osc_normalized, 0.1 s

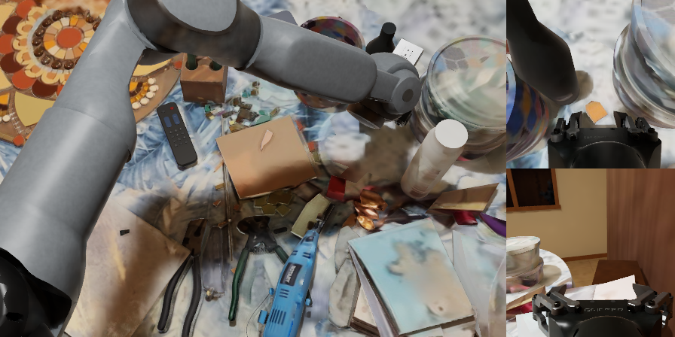R 540 -212 157, 95 16 -26, 16 -99 -2, 102. L 676 233 23, 43 10 -89, 22 -98 0, 51. Camera 113 17 993, 28 29 -92, 72 -69 0

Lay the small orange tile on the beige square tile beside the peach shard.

[0.000, 0.000, 0.000, 0.000, 0.000, 0.000, -1.00, 0.008, 0.004, -0.010, 0.000, 0.000, 0.000, -0.01]
